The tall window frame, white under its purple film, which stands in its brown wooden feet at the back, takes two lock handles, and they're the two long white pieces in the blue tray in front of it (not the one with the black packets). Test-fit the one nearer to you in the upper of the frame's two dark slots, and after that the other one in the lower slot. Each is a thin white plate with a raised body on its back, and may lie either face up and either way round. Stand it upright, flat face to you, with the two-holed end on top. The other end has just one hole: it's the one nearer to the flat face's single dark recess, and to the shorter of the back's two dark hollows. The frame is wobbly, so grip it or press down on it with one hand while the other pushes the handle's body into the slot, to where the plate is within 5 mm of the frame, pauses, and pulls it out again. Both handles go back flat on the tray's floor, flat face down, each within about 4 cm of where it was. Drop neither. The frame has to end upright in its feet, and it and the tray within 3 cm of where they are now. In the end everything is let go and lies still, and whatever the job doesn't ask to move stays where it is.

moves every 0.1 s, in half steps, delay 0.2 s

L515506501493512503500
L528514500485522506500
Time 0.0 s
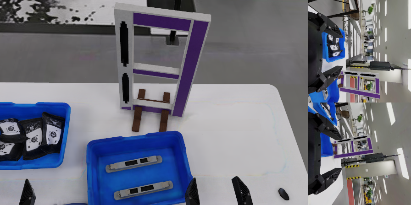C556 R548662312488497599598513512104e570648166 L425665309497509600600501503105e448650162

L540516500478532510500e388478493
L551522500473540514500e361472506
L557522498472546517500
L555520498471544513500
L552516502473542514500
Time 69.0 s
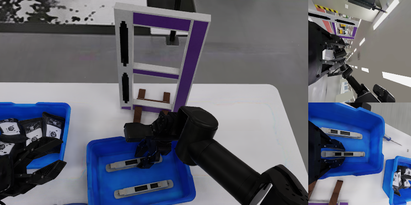C556 R503724340461592491476500597032e568635276 L461644313585456528531500405049e393639224

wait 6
R500482500
R500466500
R508440503
R514420503
R522406507
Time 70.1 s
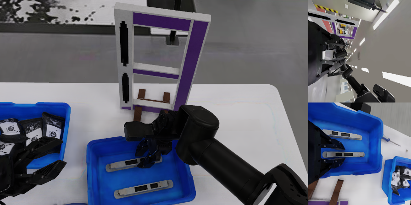C556 R504719339462592490476500597032e572634276 L461644313585456528531500405049e393639224

R528402506
R537398507
R541396506
R524436506
R507476506
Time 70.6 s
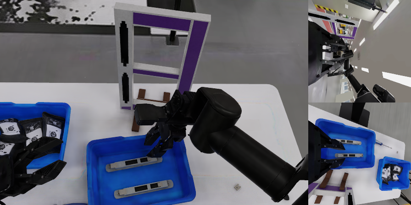C556 R512695339461592490476500597032e583628277 L461644313585456528531500405049e393639224

R499498498
hold
hold
hold
hold
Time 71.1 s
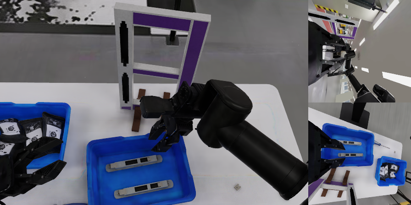C556 R513692340461592491476499597032e586626277 L461644313585456528531500405049e393639224

hold
hold
hold
hold
hold
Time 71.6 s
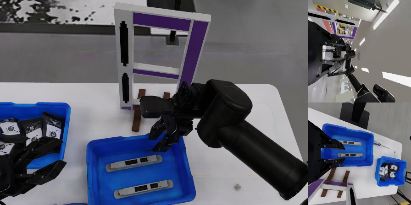C556 R513692340461592491476499597032e586626277 L461644313585456528531500405049e393639224

hold
hold
hold
hold
hold
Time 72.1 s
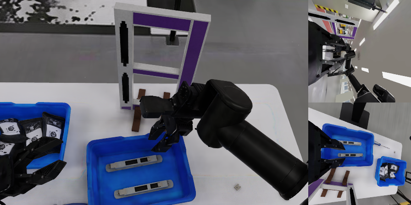C556 R513692340461592491476499597032e586626277 L461644313585456528531500405049e393639224

done
